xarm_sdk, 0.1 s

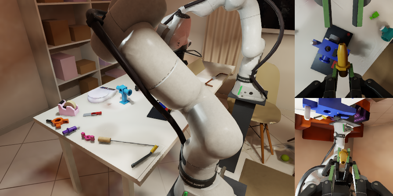R 388 -62 276, -58 74 -35, -76 -64 -11, 32. L 331 10 246, 21 -28 -94, -77 -64 2, 18. Camera -104 936 642, 49 -73 -48, -83 -55 -1
right.set_servo_cartesian([387.5, -61.9, 275.6, -163.3, 68.3, -34.0])
right.set_gripper_position(320)
left.set_servo_cartesian([331.1, 9.9, 246.3, 178.7, -20.2, -49.6])
left.set_gripper_position(183)

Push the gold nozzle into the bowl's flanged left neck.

right.set_servo_cartesian([389.1, -62.4, 278.7, -163.0, 68.1, -33.7])
right.set_gripper_position(313)
left.set_servo_cartesian([331.0, 10.1, 246.4, 178.7, -20.2, -49.7])
left.set_gripper_position(0)
